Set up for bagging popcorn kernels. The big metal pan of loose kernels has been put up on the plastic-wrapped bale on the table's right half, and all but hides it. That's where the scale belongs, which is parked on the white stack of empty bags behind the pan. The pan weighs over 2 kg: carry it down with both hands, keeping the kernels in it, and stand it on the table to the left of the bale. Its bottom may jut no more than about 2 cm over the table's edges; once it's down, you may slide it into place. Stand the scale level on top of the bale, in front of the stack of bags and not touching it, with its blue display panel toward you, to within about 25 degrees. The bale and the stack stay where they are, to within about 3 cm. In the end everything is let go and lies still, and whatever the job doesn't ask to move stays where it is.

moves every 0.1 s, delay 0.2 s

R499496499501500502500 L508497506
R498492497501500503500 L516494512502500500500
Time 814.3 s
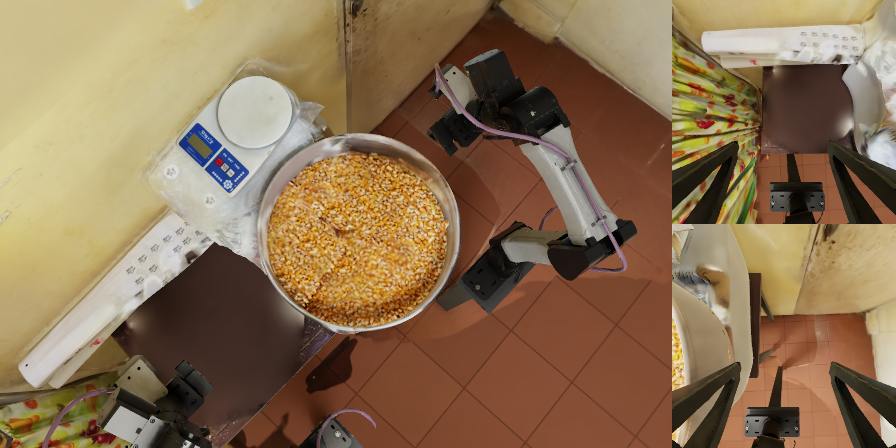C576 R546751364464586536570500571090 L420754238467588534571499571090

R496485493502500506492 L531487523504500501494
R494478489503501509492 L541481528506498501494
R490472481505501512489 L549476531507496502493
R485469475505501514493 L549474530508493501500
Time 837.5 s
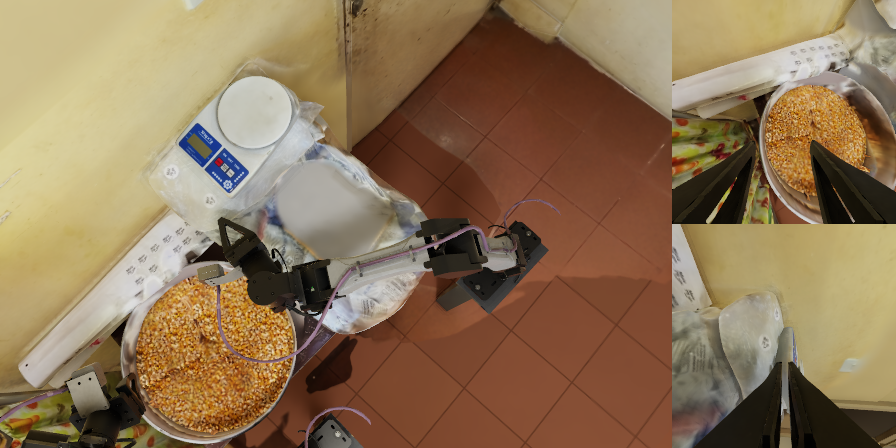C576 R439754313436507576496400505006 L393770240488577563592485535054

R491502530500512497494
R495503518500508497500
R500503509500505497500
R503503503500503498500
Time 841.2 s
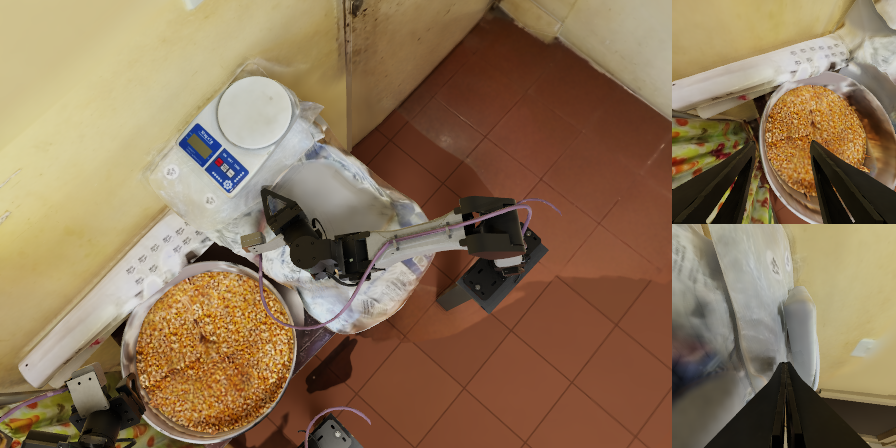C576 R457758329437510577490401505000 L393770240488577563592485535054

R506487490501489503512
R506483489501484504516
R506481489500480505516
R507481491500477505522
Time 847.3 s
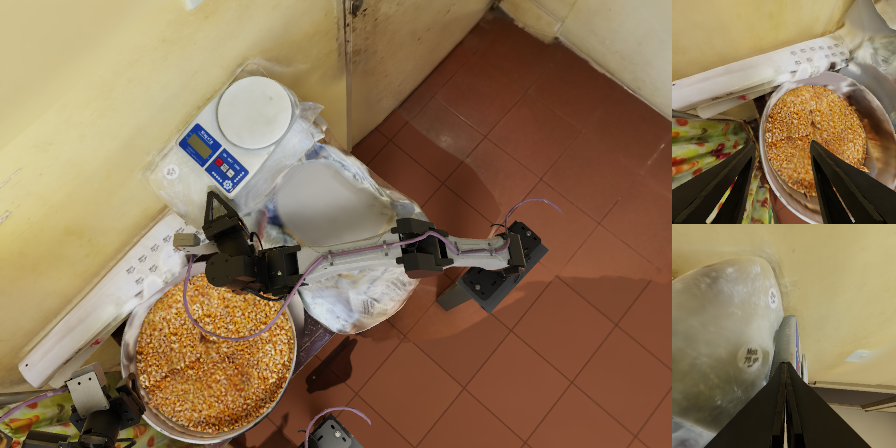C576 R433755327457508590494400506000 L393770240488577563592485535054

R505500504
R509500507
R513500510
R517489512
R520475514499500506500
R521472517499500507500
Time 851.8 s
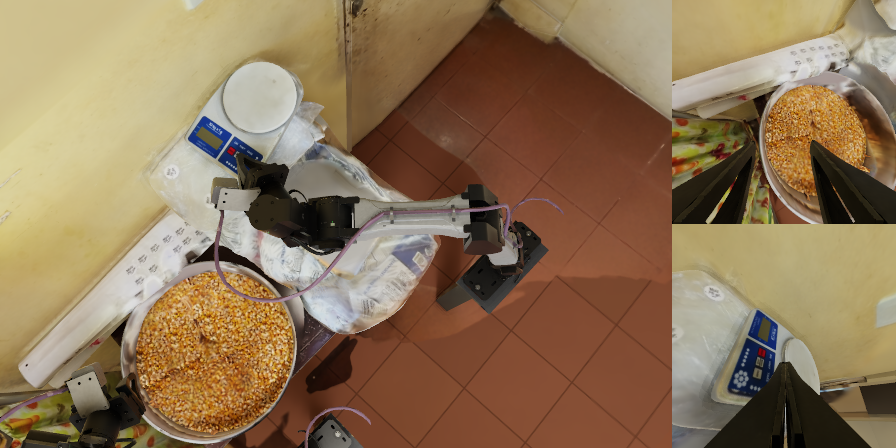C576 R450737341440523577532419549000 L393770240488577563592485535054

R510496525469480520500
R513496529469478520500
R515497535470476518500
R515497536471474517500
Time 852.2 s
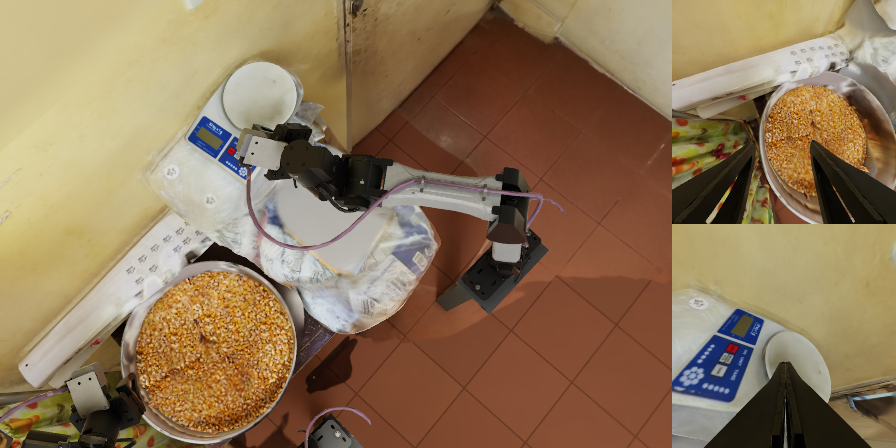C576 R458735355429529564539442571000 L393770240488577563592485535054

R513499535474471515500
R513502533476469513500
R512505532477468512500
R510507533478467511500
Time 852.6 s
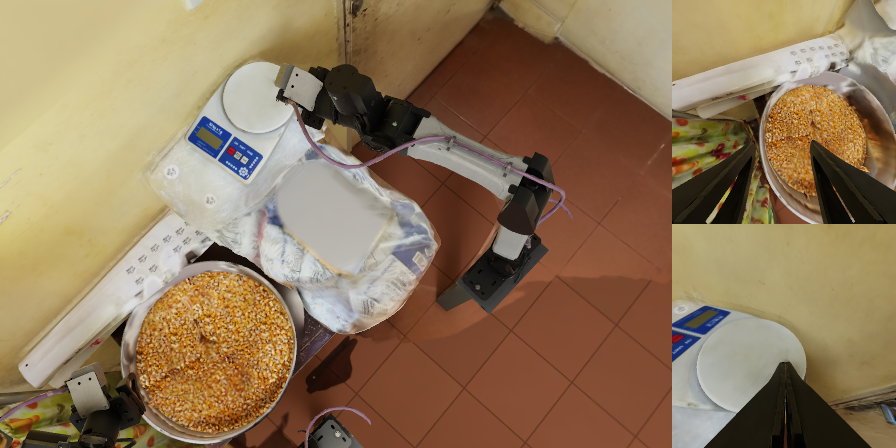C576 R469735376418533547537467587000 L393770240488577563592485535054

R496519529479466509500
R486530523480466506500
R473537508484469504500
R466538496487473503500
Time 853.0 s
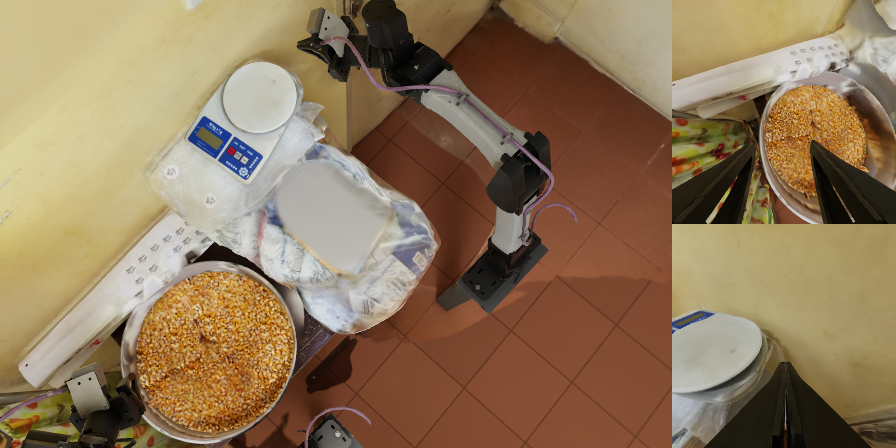C576 R475736396408529525522486597000 L393770240488577563592485535054

R467533489491477503500
R470526490494481503500
R479516489496485503500
R487510489497488502500
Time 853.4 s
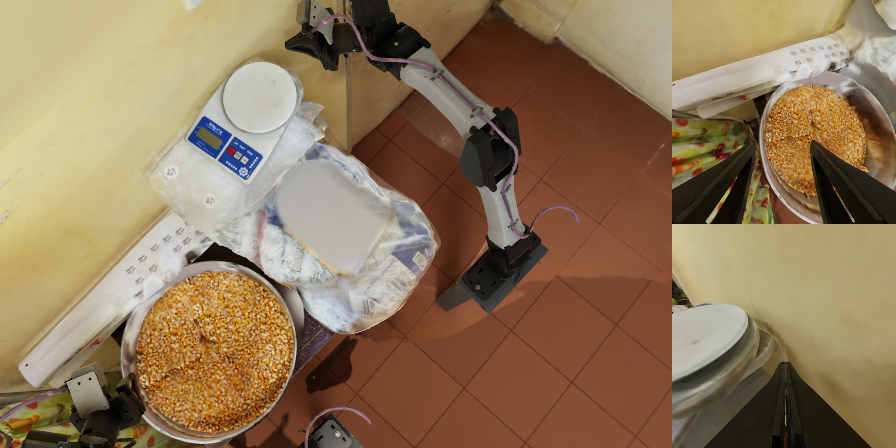C576 R467748401404529504504498600000 L393770240488577563592485535054

R492506489497491502500
R493505490498492502500
R494507491497492501500
R494507492497493501500
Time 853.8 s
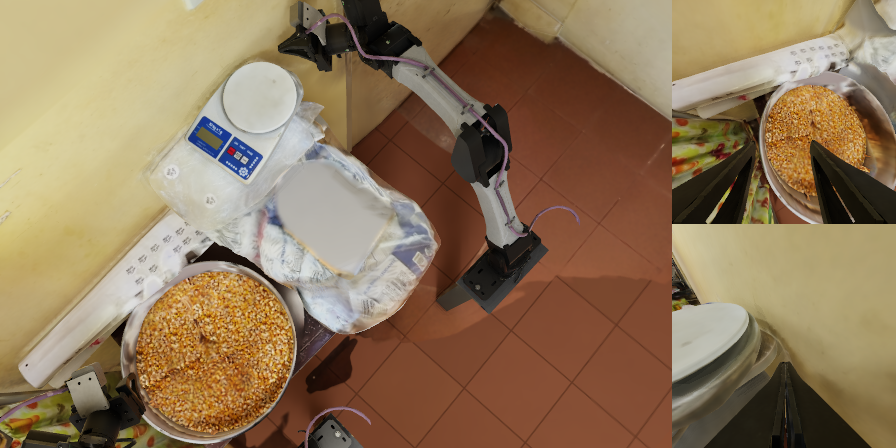C576 R465749401404527499499499600000 L393770240488577563592485535054

R494507493498494501500
R496508494498496500500
R498505496499497500500
R499502499
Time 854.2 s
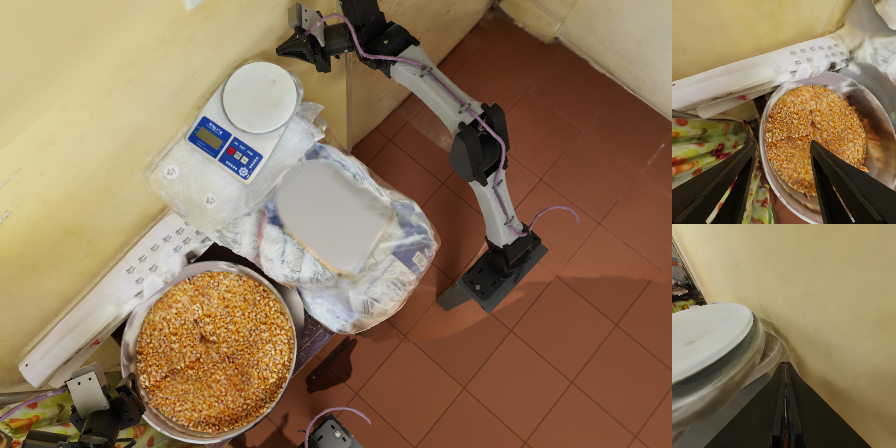C576 R463750399404526494494501600000 L393770240488577563592485535054

hold
hold
hold
R501499501
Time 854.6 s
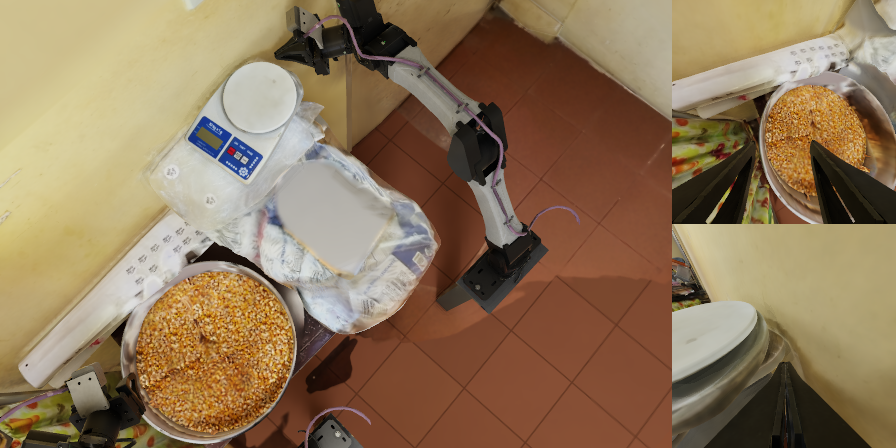C576 R463751398404526492492501600000 L393770240488577563592485535054

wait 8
R496499496
R491499491
R486499486
R483499482500498500500
R482498480500497501500
R483498482500496501500
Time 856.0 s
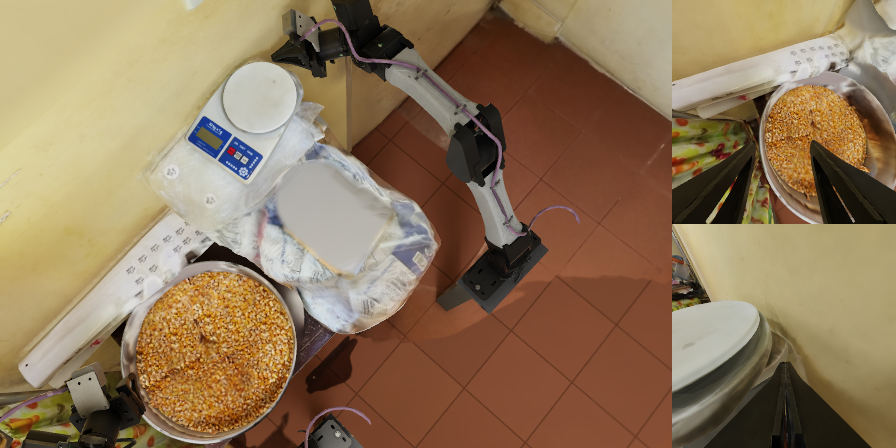C576 R461751397404527492492501600000 L393770240488577563592485535054

R483498484500495501500
R480498479499493501500
R478500474498491500500
R478502470498490500500
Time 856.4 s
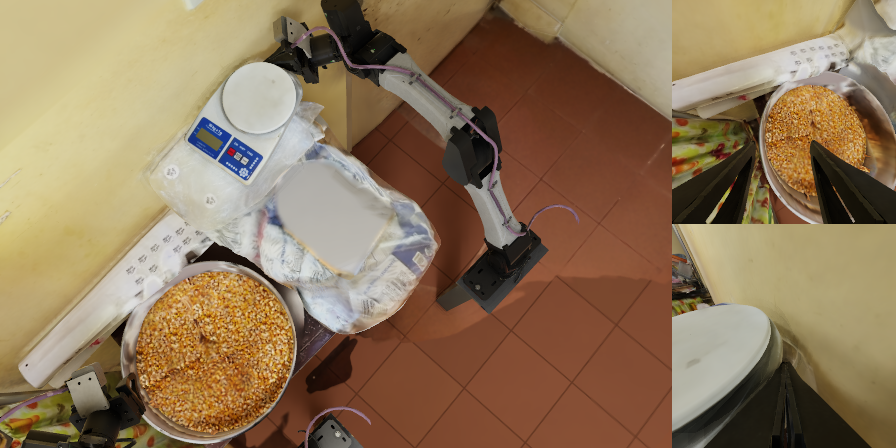C576 R457751393404527490489499599000 L393770240488577563592485535054

R478503468497489500500
R478504467497488500500
R479505467497488499500
R480506466497487499500
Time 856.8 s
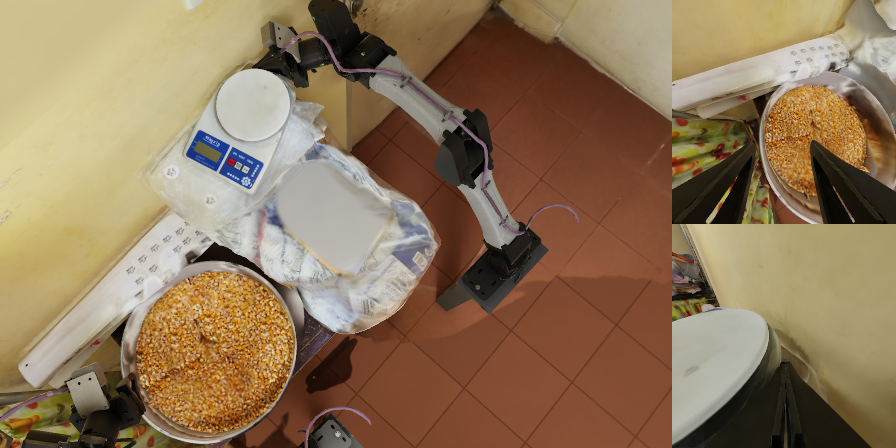C576 R451750389404526486485499599000 L393770240488577563592485535054

R486506470497489499500
R491507474496490499500
R495507479496492499500
R495507480496492499500
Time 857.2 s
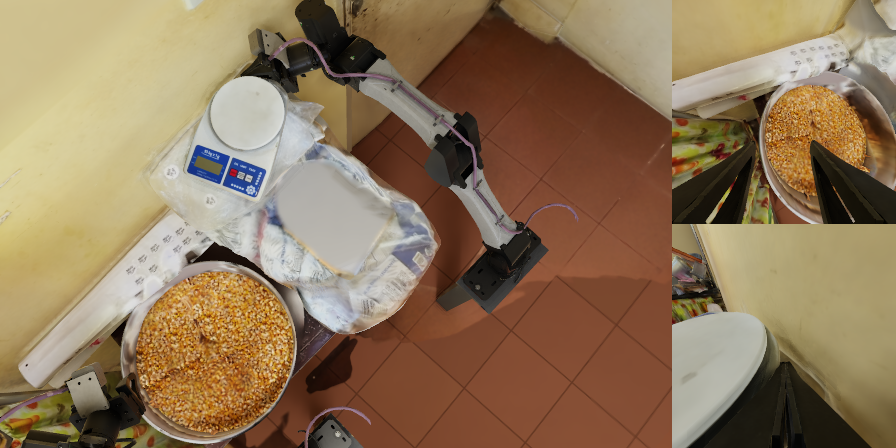C576 R447749385405526482481497598000 L393770240488577563592485535054

R495507481496492499500
R495507481496493499500
R495507483496493499500
R496507487497495499500
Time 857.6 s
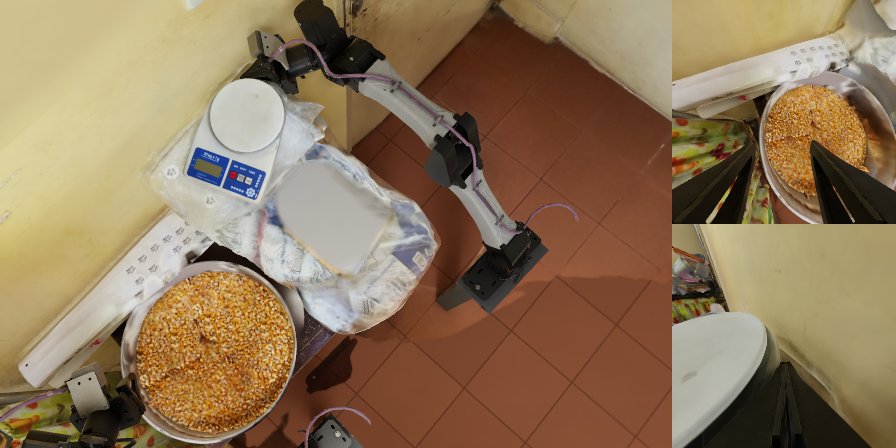C576 R446750384405526481479498598000 L393770240488577563592485535054

R497507490497496498500
R499507495498498498500
R500505500
R501502503
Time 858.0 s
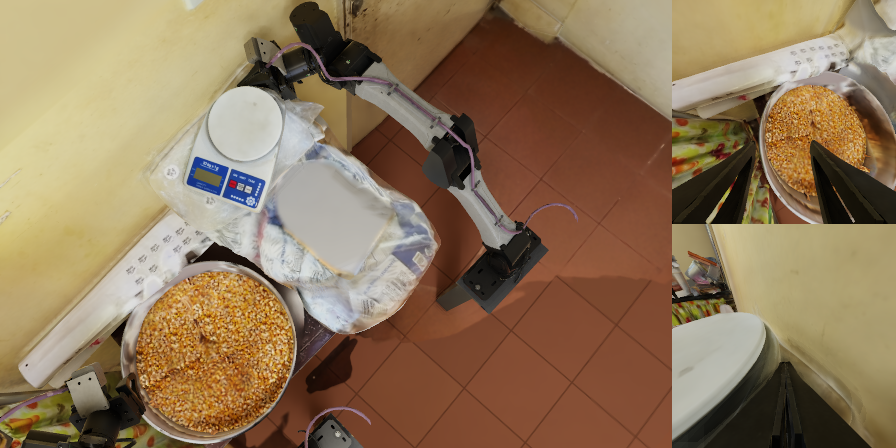C576 R445750380407525475474500596000 L393770240488577563592485535054

R501501504
R501499505
R501498505
R501498505
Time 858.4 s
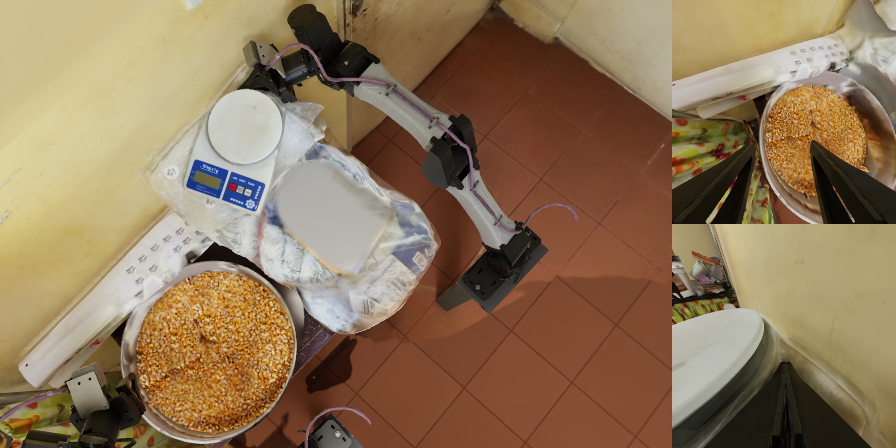C576 R445752378408526472472502596000 L393770240488577563592485535054

R501498505
R500498505
R500498505
R500498505
R500498505
R501498505
R500498505
R501497504
R501497504
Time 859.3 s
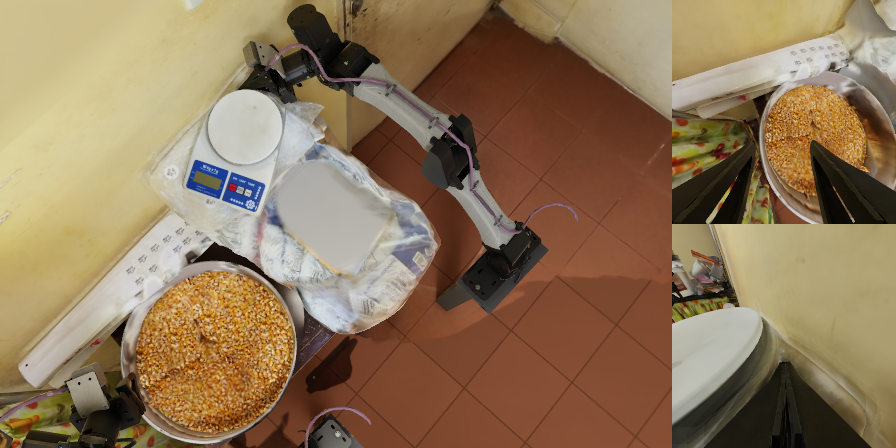C576 R445752378408527472472502596000 L393770240488577563592485535054

R501497503
R501497502
R500498500
R500498500
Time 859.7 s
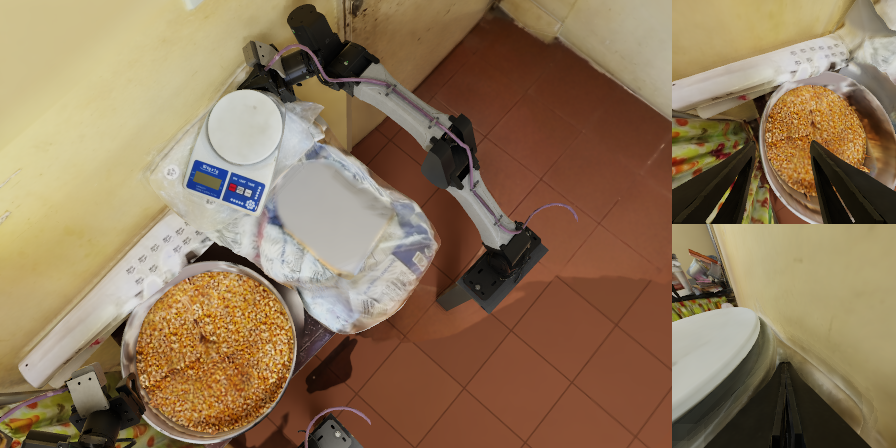C576 R445752379407527473473501596000 L393770240488577563592485535054

hold
R504487503500503500500
R508476506500506499500
R517460500503511499514
R525447494506515499506
R532451472513516499506
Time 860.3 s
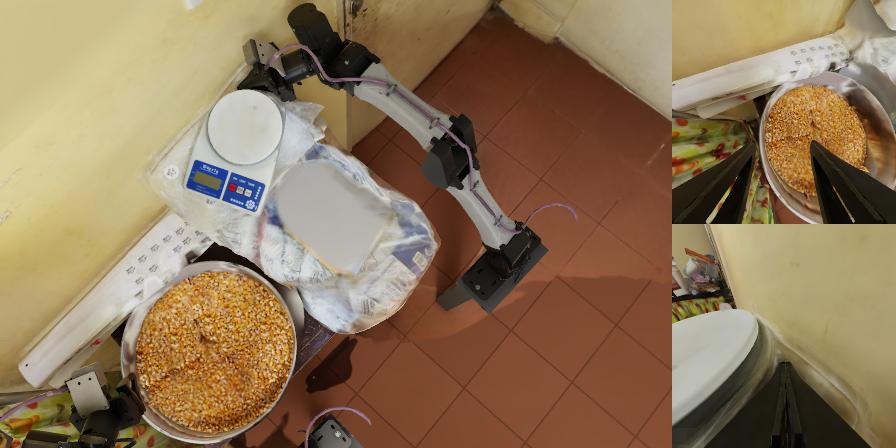C576 R445750380407527476475500597001 L393770240488577563592485535054

R535450453520516502500
R532457438528514503510
R526461434533512505507
R520471438536509504511
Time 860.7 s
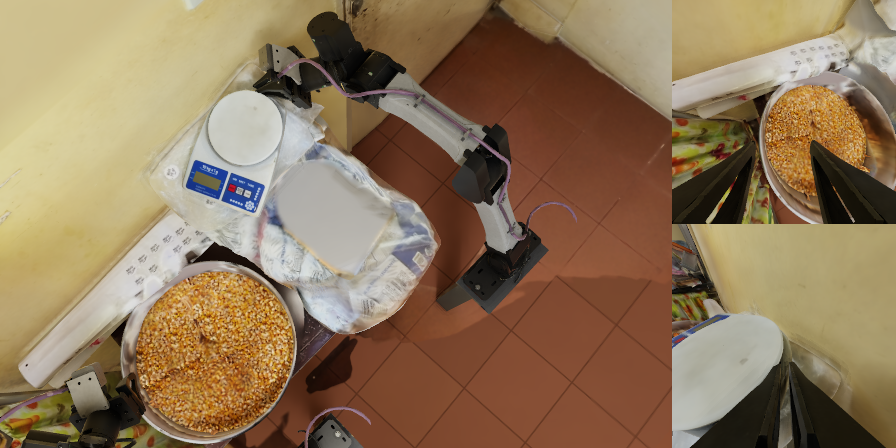C576 R456742372406534495491491599009 L393770240488577563592485535054

R519479446537509503508
R519488456538509502511
R518496461538509500507
R517502464538509499511
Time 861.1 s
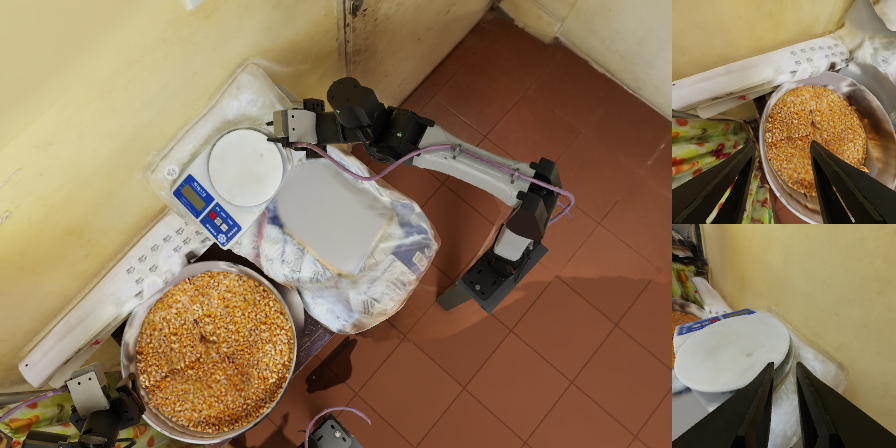C576 R463736348406533510496459591023 L393770240488577563592485535054

R516503466539508498508
R516504467539508498511
R516502469539508499507
R516501472538508500510
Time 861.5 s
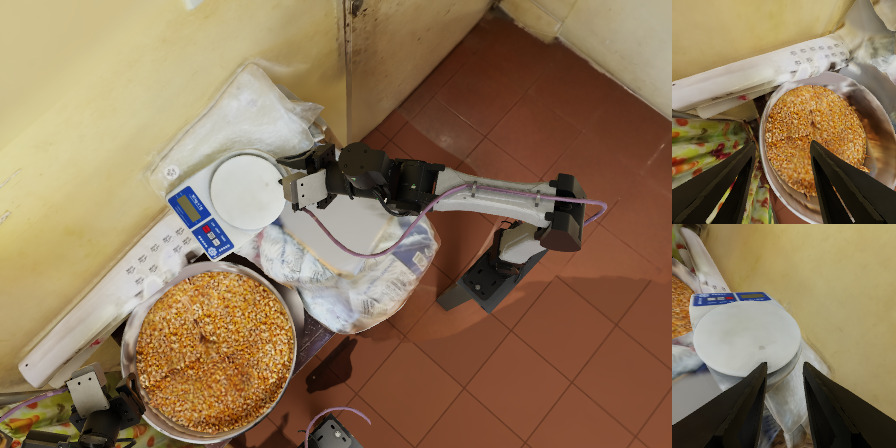C576 R467740333407531522495432574035 L393770240488577563592485535054

R514501474538509501507
R508506482537509501510
R502510488537509502507
R495512498532509503507
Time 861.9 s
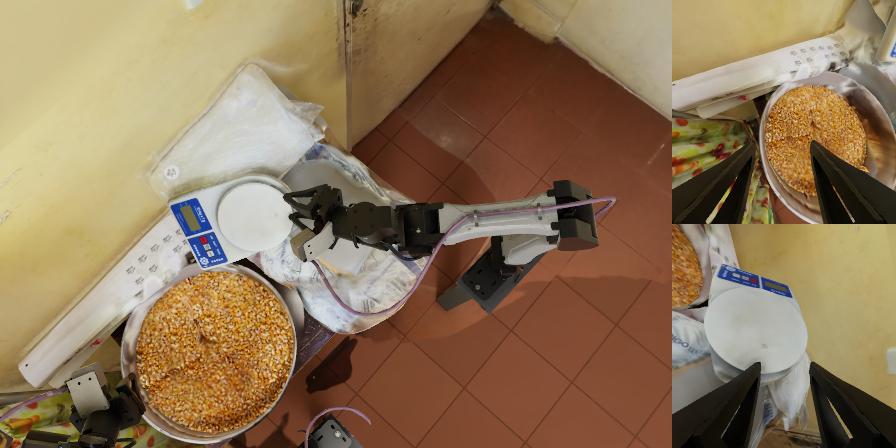C576 R471747318409526533490410543048 L393770240488577563592485535054

R490515503528509502500
R493504505518507504500
R498490504510505506500
R501482502504503507500
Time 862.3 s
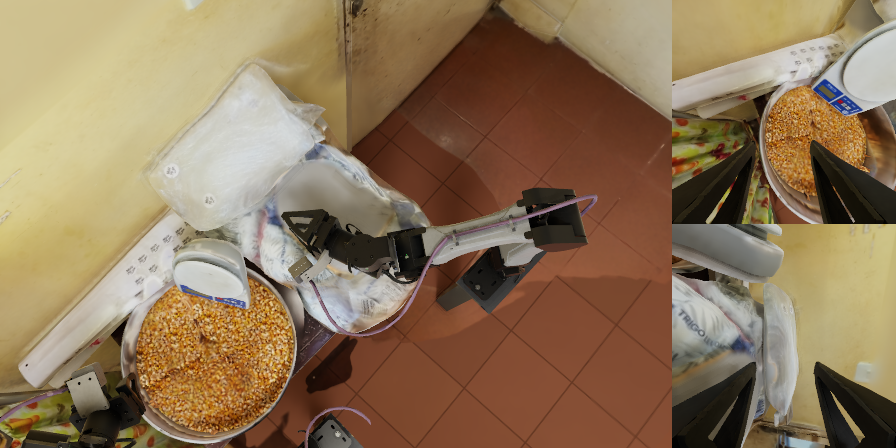C576 R469758314412516544486401509058 L393770240488577563592485535054

R501484501502502506500
R501489499501501504500
R501491499500501504500
R501493499
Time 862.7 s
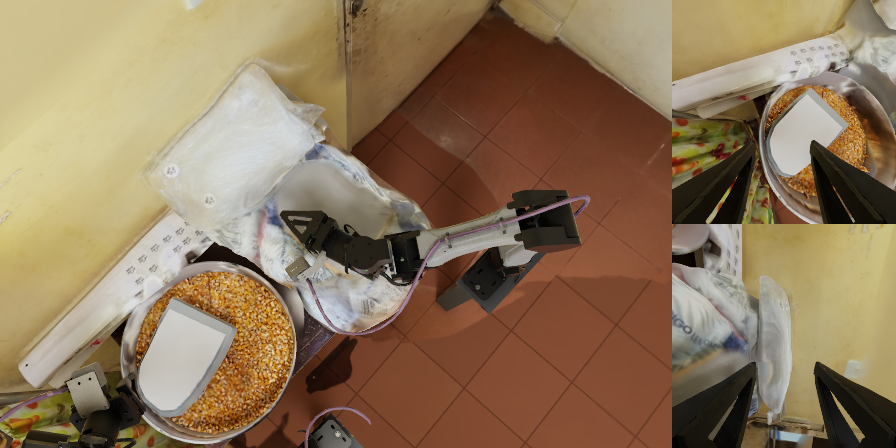C576 R469757315413511548489401503058 L393770240488577563592485535054

R501495500
R501497500
hold
hold
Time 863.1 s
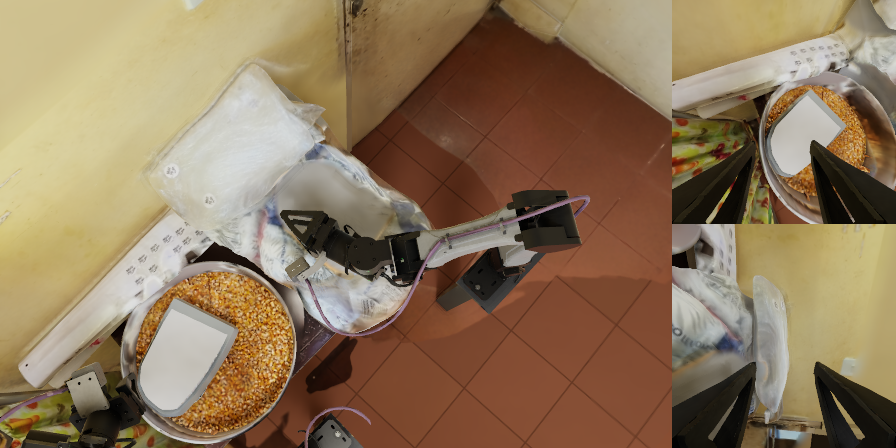C576 R469755314413508548492400503058 L393770240488577563592485535054

hold
R498498495493500502500
R496497491485501505500
R492496485476503508500
R490494483470504510500
R488498482466505510500
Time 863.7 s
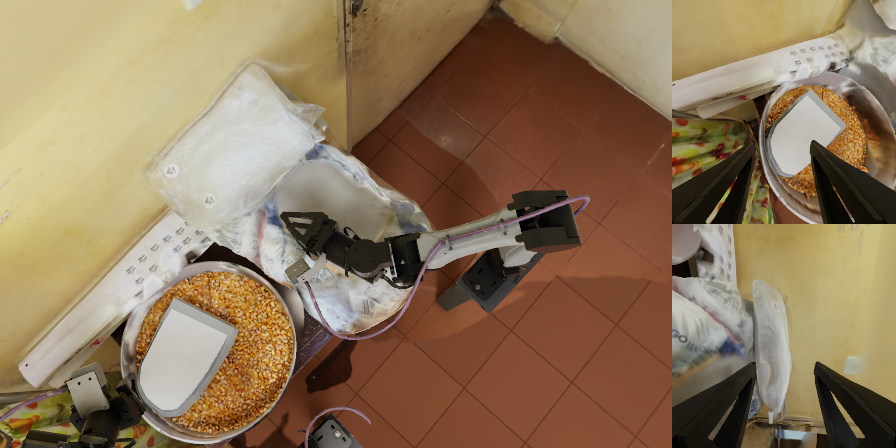C576 R469754313413509548495401509058 L393770240488577563592485535054

R488507483464505508500
R488513483464506507500
R488514483463506506500
R488513482463506507500
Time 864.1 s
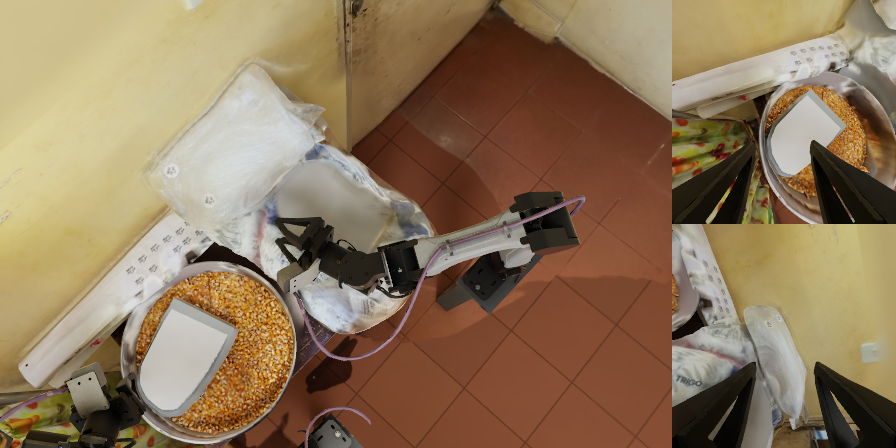C576 R466749307412510547508407536058 L393770240488577563592485535054

R489511483463506507500
R489512482463506507500
R488513482463507507500
R487516480463507507505
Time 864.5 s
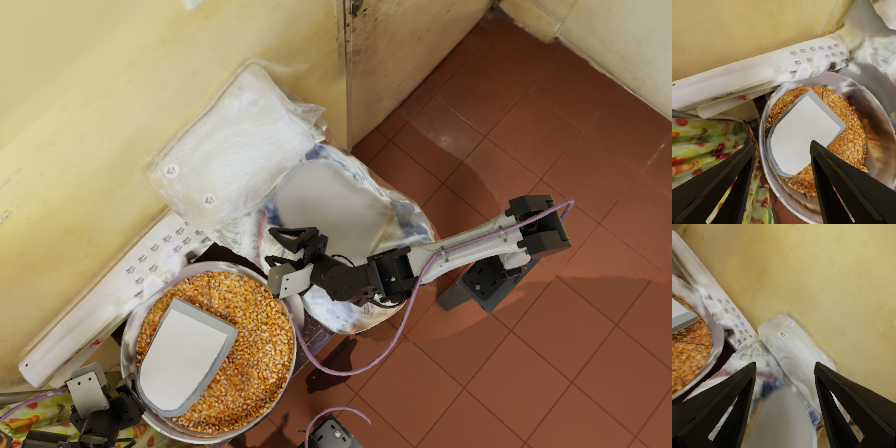C576 R462748300412518545520430568058 L393770240488577563592485535054

R486518479463508507505
R485522479464509507505
R484523478464510506500
R483525479464512506500
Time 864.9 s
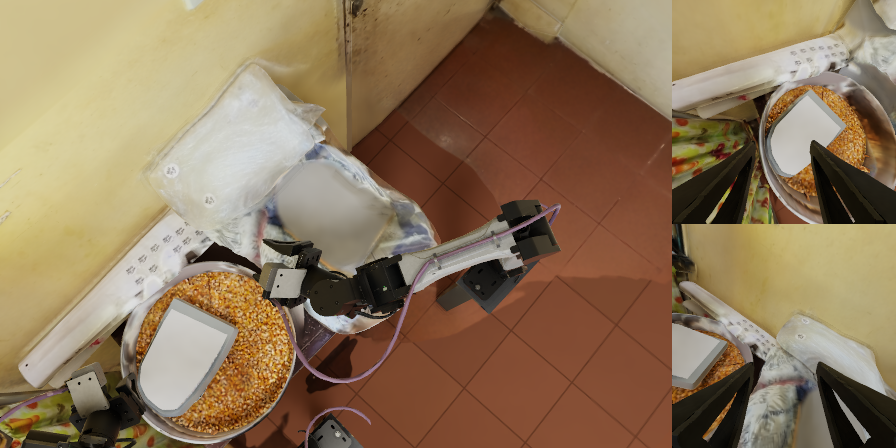C576 R459748295413523542530456585063 L393770240488577563592485535054

R483526479464513505500
R484528479464514505505
R484530480465515505505
R484531480465515504505
